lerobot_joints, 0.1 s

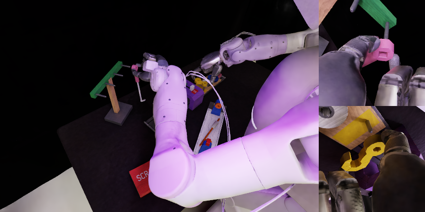R joints 67 -47 8 85 -112 18 -3, 494 -123 64, -3 18 -98, -98 -19 0, 71, tips -65 -53 200, -63 -137 200, -28 -77 100, -9 -79 93, 10 -87 83. L joints 47 -40 40 95 126 11 20, 610 209 238, 88 46 -7, 46 -89 0, 24, tips -48 80 195, -48 113 196, -23 75 103, -3 77 97, 16 85 87. Camera 59 525 703, 52 -42 -75, -63 -78 -1
{"right_j1.pos": 67.5, "right_j2.pos": -47.0, "right_j3.pos": 7.7, "right_j4.pos": 84.6, "right_j5.pos": -112.0, "right_j6.pos": 18.5, "right_j7.pos": -2.6, "right_grip.pos": 76, "right_thumb_x.pos": -65.2, "right_thumb_y.pos": -53.0, "right_thumb_z.pos": 200.3, "right_index_x.pos": -63.4, "right_index_y.pos": -136.5, "right_index_z.pos": 200.0, "right_middle_x.pos": -27.7, "right_middle_y.pos": -76.6, "right_middle_z.pos": 99.7, "right_ring_x.pos": -8.9, "right_ring_y.pos": -79.3, "right_ring_z.pos": 93.3, "right_little_x.pos": 9.6, "right_little_y.pos": -86.7, "right_little_z.pos": 82.9, "left_j1.pos": 46.8, "left_j2.pos": -40.1, "left_j3.pos": 40.0, "left_j4.pos": 94.6, "left_j5.pos": 125.6, "left_j6.pos": 11.1, "left_j7.pos": 19.9, "left_grip.pos": 25, "left_thumb_x.pos": -47.8, "left_thumb_y.pos": 80.0, "left_thumb_z.pos": 195.2, "left_index_x.pos": -47.8, "left_index_y.pos": 113.0, "left_index_z.pos": 196.2, "left_middle_x.pos": -22.6, "left_middle_y.pos": 75.3, "left_middle_z.pos": 102.8, "left_ring_x.pos": -2.9, "left_ring_y.pos": 77.3, "left_ring_z.pos": 97.1, "left_little_x.pos": 15.7, "left_little_y.pos": 84.6, "left_little_z.pos": 87.3}

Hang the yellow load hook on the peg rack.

{"right_j1.pos": 67.5, "right_j2.pos": -47.0, "right_j3.pos": 7.7, "right_j4.pos": 84.6, "right_j5.pos": -112.0, "right_j6.pos": 18.5, "right_j7.pos": -2.6, "right_grip.pos": 31, "right_thumb_x.pos": -65.2, "right_thumb_y.pos": -52.9, "right_thumb_z.pos": 200.3, "right_index_x.pos": -63.3, "right_index_y.pos": -136.4, "right_index_z.pos": 200.0, "right_middle_x.pos": -27.7, "right_middle_y.pos": -76.6, "right_middle_z.pos": 99.7, "right_ring_x.pos": -8.9, "right_ring_y.pos": -79.3, "right_ring_z.pos": 93.3, "right_little_x.pos": 9.5, "right_little_y.pos": -86.9, "right_little_z.pos": 82.8, "left_j1.pos": 47.2, "left_j2.pos": -39.3, "left_j3.pos": 39.6, "left_j4.pos": 93.7, "left_j5.pos": 124.7, "left_j6.pos": 12.0, "left_j7.pos": 20.2, "left_grip.pos": 0, "left_thumb_x.pos": -48.0, "left_thumb_y.pos": 79.7, "left_thumb_z.pos": 195.3, "left_index_x.pos": -47.8, "left_index_y.pos": 113.0, "left_index_z.pos": 196.2, "left_middle_x.pos": -22.6, "left_middle_y.pos": 75.3, "left_middle_z.pos": 102.8, "left_ring_x.pos": -2.9, "left_ring_y.pos": 77.3, "left_ring_z.pos": 97.1, "left_little_x.pos": 15.6, "left_little_y.pos": 84.8, "left_little_z.pos": 87.2}
